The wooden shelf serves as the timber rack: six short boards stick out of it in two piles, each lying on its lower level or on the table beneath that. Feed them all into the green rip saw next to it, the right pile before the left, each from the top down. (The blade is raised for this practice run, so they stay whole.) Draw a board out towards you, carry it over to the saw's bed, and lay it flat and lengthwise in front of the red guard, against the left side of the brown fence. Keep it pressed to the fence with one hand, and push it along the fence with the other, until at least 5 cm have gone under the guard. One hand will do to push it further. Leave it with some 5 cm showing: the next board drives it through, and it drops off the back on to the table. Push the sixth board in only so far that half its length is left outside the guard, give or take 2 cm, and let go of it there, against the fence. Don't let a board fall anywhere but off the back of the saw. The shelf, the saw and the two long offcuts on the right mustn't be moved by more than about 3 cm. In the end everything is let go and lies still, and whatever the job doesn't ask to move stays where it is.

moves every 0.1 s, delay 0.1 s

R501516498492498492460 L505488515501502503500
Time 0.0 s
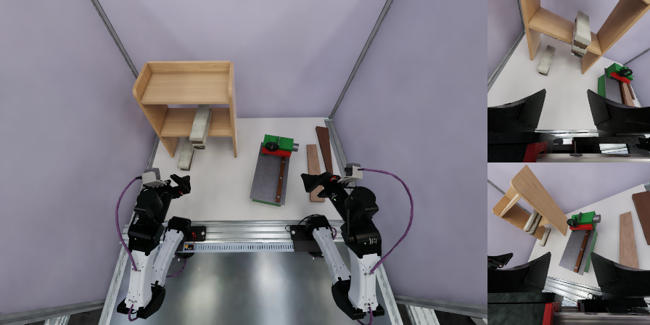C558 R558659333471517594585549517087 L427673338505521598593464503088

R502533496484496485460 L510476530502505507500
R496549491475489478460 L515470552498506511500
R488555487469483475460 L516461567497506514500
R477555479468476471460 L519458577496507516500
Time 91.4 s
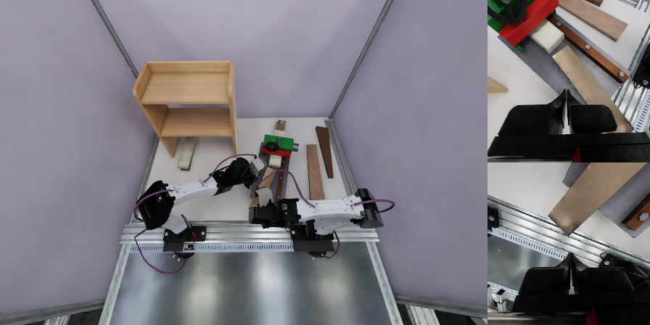C558 R515715305476589538592509538000 L513710354574554540548499412000

R504502502 L498512497499502503500
R504503501 L498512498499502503500
R504503501 L498512498499502503500
R504503501 L498512498499501503500
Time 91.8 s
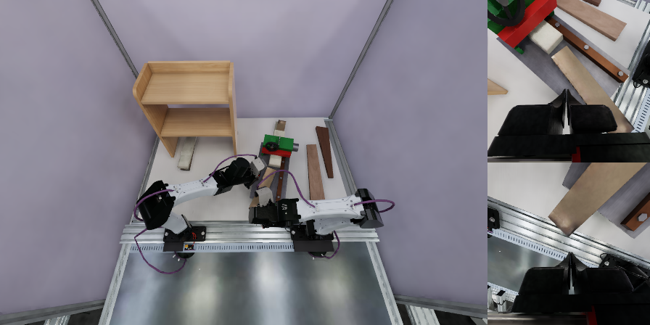C558 R515715306476589538592509537000 L513710354574555539546500411000

R504503500 L497509498
R504503500 L497506499
R504503499 L497505499
R503503499 L497504499
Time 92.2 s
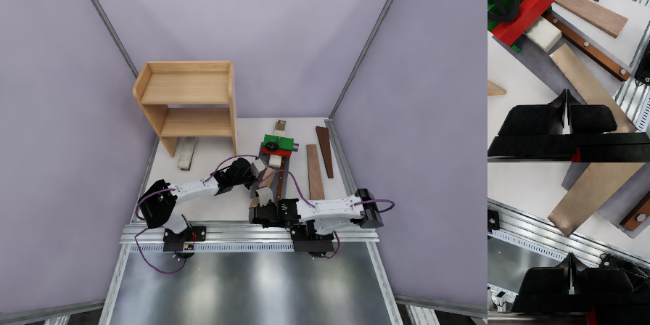C558 R515715306476589539593509537000 L513712354574556538546500411000

R502501499 L498502499
hold
hold
hold
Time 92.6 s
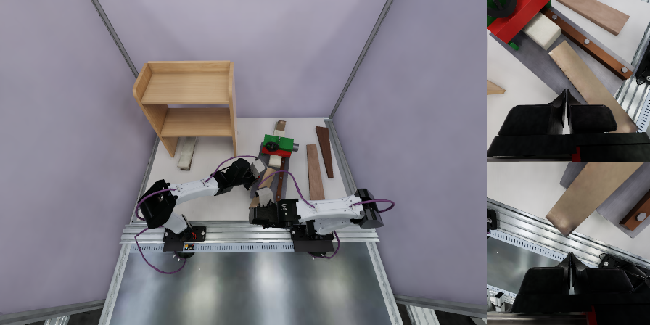C558 R516716306477589539593508537000 L513713354573557538546500411000

L510501503
R500500500501499499500 L521503505
L529503500
R499500500502499499500 L535496496500500498500
R499500501503498499500 L530495488
R499501501503498499500 L525495486
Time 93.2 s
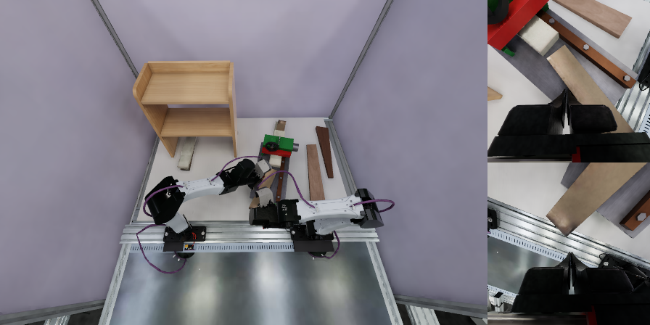C558 R515716305476589540592508538000 L518715354573557538545501411000

R499501501502498499500 L517495490
L513495493
L509495496
L508495497
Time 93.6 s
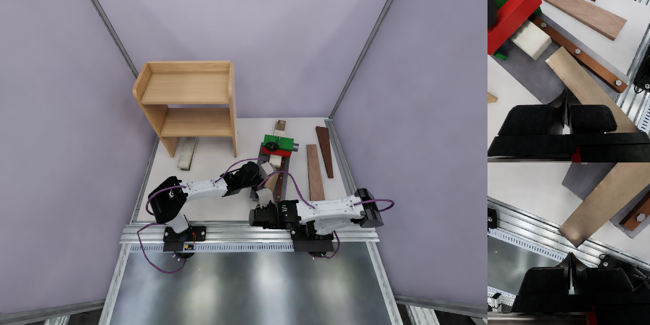C558 R515716305476588541592508538000 L521715352573557538545501411000

L508495497
L508495497
R500501506501500498500 L506495501
R500501511 L505495506500500498500
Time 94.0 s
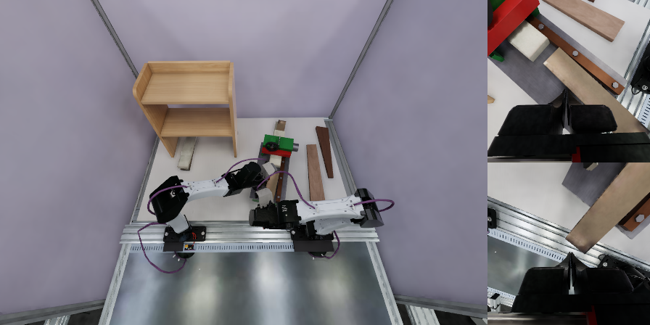C558 R515716306476588541592507539000 L523715351573557537545500411000

R501501514502502498500 L504496511
R501499516502502498500 L503498514
R501499517502503499500 L504497516500501498500
R502499518502504499500 L506495516500502497500
